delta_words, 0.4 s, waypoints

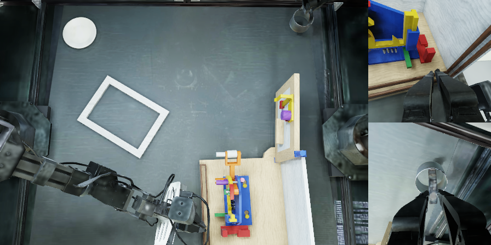R 332 747 464, 1 100 -1, 96 -1 29, 11. L 41 787 -97, 81 48 -35, -23 -30 -93, 0. Camera 857, 0 98 20, 100 0 0

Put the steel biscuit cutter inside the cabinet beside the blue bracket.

R left 89 up 38 near 70 tipaway 1 ccw 21 tipleft 1 close 11 L left 58 down 7 away 95 tipaway 11 ccw 3 tipleft 19 open 15
